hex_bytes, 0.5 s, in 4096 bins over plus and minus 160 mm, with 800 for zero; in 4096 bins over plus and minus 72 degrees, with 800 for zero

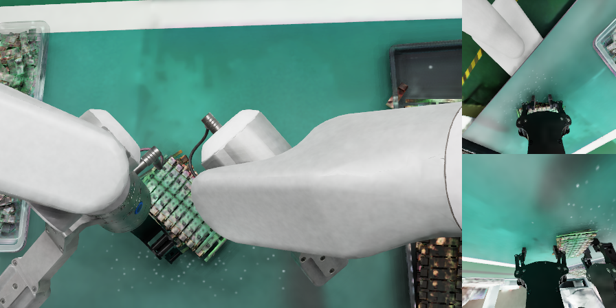R -116 689 182, -24 93 29, -76 1 -65, 71. L -211 689 98, -7 100 -6, -69 0 73, 35. Camera 703, -16 95 26, 99 17 0

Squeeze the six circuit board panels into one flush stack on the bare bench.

8008B07FC8008008000008047FB80A7FE8097FE3C8
